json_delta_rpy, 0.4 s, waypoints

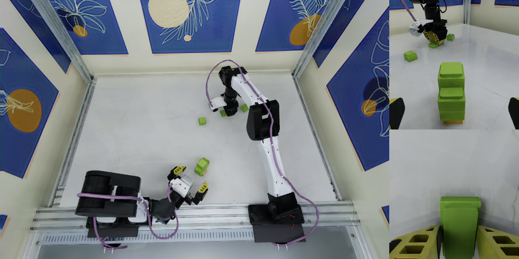R 485 -172 13, 0 0 -100, 96 27 0, 31. L 131 -1 98, 79 -61 -11, -61 -79 -1, 92. Camera -112 -6 851, 51 0 -86, -2 -100 -1

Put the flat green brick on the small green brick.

{"right": {"position": {"x": -7.0, "y": 1.0, "z": 30.2}, "rotation": {"roll": 0.0, "pitch": 0.5, "yaw": -0.7}, "grip": 0.20}, "left": {"position": {"x": 0.0, "y": -0.1, "z": 0.2}, "grip": 1.00}}
